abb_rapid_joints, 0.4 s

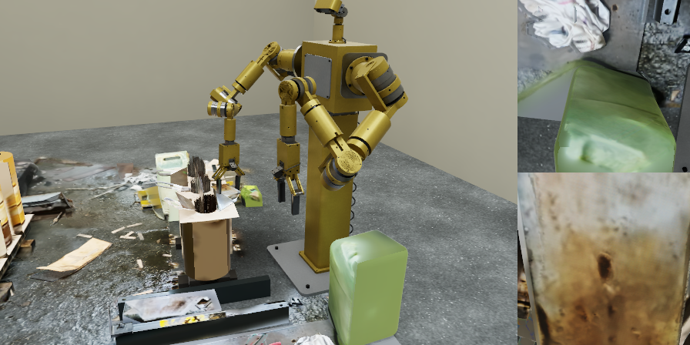R joints -47 78 42 -79 35 100 -45, 376 -157 373, 5 2 -100, 97 23 6, 82. L joints 37 53 -62 -111 -70 135 -66, 359 476 558, -2 1 -100, 1 -100 -1, 91. Camera 896 1678 1161, -32 -88 -34, -94 34 0
T_ROB_R: MoveAbsJ [-47.4,78.2,42.4,-79.2,35.1,100.4,-45.4], vmax, fine, tool0;
T_ROB_R: g_MoveTo 81.8;
T_ROB_L: MoveAbsJ [36.7,53.3,-62.2,-110.5,-69.7,134.7,-65.6], vmax, fine, tool0;
T_ROB_L: g_MoveTo 90.9;

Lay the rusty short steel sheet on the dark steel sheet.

T_ROB_R: MoveAbsJ [-45.2,78.1,44.0,-83.1,36.8,106.6,-40.7], vmax, fine, tool0;
T_ROB_R: g_MoveTo 68.1;
T_ROB_L: MoveAbsJ [36.9,53.5,-62.1,-110.6,-69.7,134.6,-65.9], vmax, fine, tool0;
